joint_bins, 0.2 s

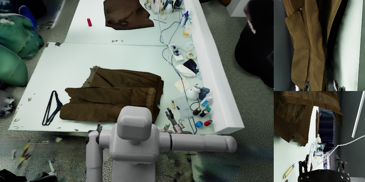R joints 15 88 -91 -118 -25 22 -63, 304 -264 156, 91 41 -5, 5 2 100, 70. L joints 70 -5 -18 -111 87 -19 40, 173 301 76, 99 0 -15, -15 -1 -99, 70. Camera -149 -1 1288, 49 1 -87, 5 -100 2

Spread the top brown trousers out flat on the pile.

128 128 128 128 128 128 128 255 120 134 137 125 120 143 114 255
